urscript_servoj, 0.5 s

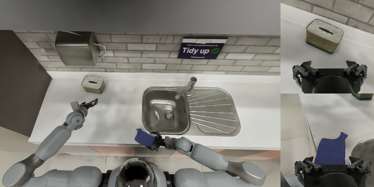R joints -6 7 -65 139 52 -21 -12, 270 -60 22, 25 73 -64, 95 -33 0, 101. L joints 7 3 37 -120 -126 19 -39, 537 381 125, 76 -2 -65, 19 -95 25, 101. Camera 30 -13 1194, 47 1 -88, 2 -100 0
servoj([-0.1019, 0.1251, -1.1430, 2.4208, 0.9030, -0.3602, -0.2047]) # right
rq_move(2) # right
servoj([0.1278, 0.0548, 0.6441, -2.0860, -2.1920, 0.3245, -0.6835]) # left
rq_move(1) # left

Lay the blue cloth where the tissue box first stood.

servoj([-0.1218, 0.1533, -1.1597, 2.4069, 0.8862, -0.3554, -0.1734]) # right
rq_move(169) # right
rq_move(0) # left
